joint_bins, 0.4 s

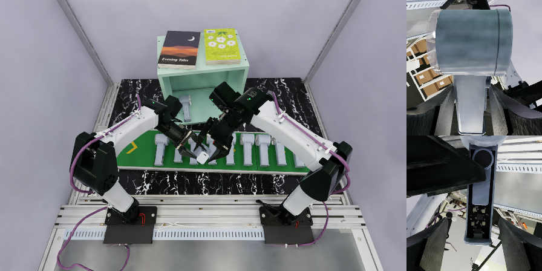R joints 44 96 98 -75 -29 72, 164 16 263, -16 53 -84, -45 -79 -41, 58. L joints -28 96 74 -64 56 -65, 183 28 214, -35 -75 -57, 68 -62 40, 38. Camera -117 8 853, 51 1 -86, 1 -100 -1

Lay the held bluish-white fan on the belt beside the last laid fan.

107 145 160 117 145 99 170 128 128 129 128 128 127 0
